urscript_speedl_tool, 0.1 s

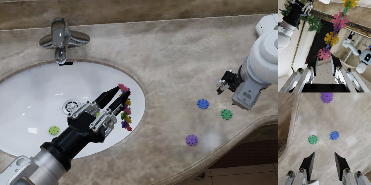R 223 861 514, -10 96 28, -82 -24 53, 43. L -37 683 420, 64 0 77, -71 39 59, 31. Camera 963, 0 85 52, 100 0 0

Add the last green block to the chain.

speedl(in_tool([-0.011, 0.007, 0.039, 0.07, 0.06, 0.09]), a=5) # right
rq_move(146) # right
speedl(in_tool([0.000, 0.000, 0.000, 0.00, 0.00, 0.00]), a=5) # left
rq_move(211) # left
